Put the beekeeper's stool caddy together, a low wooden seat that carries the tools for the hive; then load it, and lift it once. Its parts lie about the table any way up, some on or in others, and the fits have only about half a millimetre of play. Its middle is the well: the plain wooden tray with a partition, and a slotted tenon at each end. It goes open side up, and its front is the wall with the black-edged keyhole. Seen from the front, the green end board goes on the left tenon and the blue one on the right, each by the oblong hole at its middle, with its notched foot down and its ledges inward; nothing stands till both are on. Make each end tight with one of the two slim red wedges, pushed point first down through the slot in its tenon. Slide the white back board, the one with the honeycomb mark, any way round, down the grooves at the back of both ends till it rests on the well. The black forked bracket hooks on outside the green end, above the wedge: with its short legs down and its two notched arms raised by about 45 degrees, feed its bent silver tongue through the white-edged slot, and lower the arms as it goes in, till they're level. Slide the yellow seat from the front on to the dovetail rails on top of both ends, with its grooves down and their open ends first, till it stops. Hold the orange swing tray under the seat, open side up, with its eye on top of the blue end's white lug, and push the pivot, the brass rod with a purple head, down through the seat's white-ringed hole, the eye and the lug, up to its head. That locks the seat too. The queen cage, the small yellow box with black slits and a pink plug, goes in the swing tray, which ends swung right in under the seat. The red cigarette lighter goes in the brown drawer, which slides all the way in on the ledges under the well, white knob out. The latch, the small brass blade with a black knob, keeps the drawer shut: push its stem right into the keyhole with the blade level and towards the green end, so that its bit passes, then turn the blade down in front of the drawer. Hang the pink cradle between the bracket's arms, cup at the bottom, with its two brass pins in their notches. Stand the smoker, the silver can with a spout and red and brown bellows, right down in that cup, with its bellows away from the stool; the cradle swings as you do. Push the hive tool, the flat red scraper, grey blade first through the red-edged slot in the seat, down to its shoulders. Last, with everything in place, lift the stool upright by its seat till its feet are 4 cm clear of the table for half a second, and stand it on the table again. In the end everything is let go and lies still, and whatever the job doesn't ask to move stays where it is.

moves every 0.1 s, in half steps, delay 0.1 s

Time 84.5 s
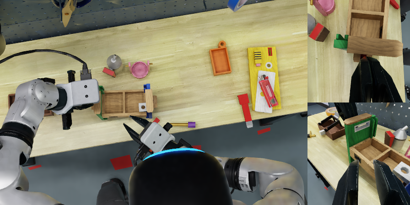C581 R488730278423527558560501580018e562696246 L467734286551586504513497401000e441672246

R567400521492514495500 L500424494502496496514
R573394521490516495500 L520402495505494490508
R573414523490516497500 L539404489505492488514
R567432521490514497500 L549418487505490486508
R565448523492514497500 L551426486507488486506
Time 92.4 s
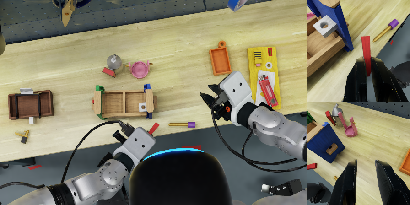C581 R529722295433556548569523569023e587669250 L501738269549562561574506433008e443687228

R472498494477488518506 L518416501533510486494
R467494492472486522506 L515412515537510487494
R476494496479490517500 L511434515527508490494
R478492496481490517505 L510442531527508488494
R476488494478490521505 L507440549531510488494e498496502
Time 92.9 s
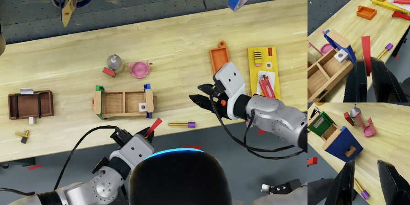C581 R524721294423554534559541569029e585670253 L503726271555547569572515432008e439683226

R476488496483492519500 L503448546529508490494
R478488496480494521500 L500456556529506492494
R478484496482492523500 L500466560525508492494
R478484498482492523500 L500468562523508494494
R478480498480492525500 L499476538514504495494
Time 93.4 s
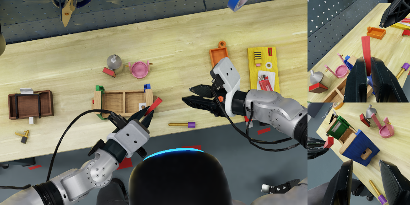C581 R520719293414546521547558566033e583672255 L502720282560532573570524432008e440683228

R472474496478492530500 L503484516508502495494
R480480499484494523500 L506486504504502496494
R482480501486496523500 L506486502504502496494
R484478501486496521500 L506488500
R482476501484496523500 L506488502
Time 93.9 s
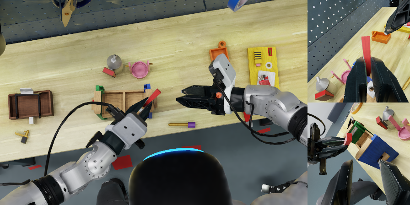C581 R516716292406533511533573560033e580674257 L501719285561529574570525433007e440684229

R488482501491496515500 L506488500
R488484501491498515500 L504492500
R488482503491496517500e490518499 L502494500
R486478503489496519500e488522499
R488480503491496519500
